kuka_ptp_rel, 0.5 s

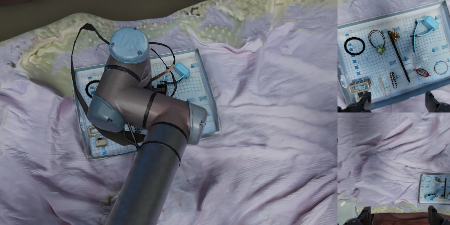R joints 45 -127 111 -94 -69 -40, 375 -333 456, 48 2 -88, 0 100 2, 88. L joints 59 -64 86 -112 -90 165, 629 65 188, 0 0 -100, -26 -97 0, 86. Camera 126 94 1396, 36 -8 -93, -21 -98 0

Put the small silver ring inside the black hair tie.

L: PTP_REL {A1 0.03, A2 0.14, A3 -0.23, A4 0.21, A5 0.03, A6 0.03}
L: GRIP(87.2)
